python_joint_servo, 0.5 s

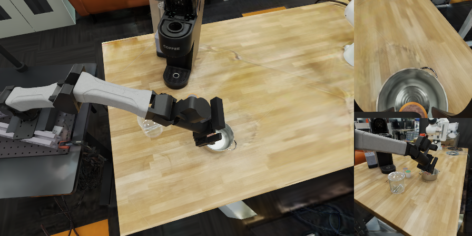R joints -12 163 146 -20 -6 -4, 681 -129 58, 80 -7 -59, -9 -100 -1, 62. Camera 542 -358 664, 3 45 -89, 100 -7 -1
arm.servo_j([-0.208, 2.845, 2.545, -0.341, -0.099, -0.071])
arm.gripper.move(0.062)

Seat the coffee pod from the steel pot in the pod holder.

arm.servo_j([-0.208, 2.865, 2.563, -0.348, -0.100, -0.074])
